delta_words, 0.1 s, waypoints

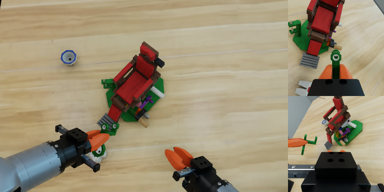R 63 571 49, -54 55 64, 82 52 24, 18. L -96 575 86, 58 69 43, 80 -37 -48, 12. Camera 756, 0 95 30, 100 0 0

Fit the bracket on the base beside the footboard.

R right 19 up 1 away 10 tipnear 2 cw 1 tipright 2 open 1 L left 7 down 3 away 12 cw 3 tipleft 3 close 12
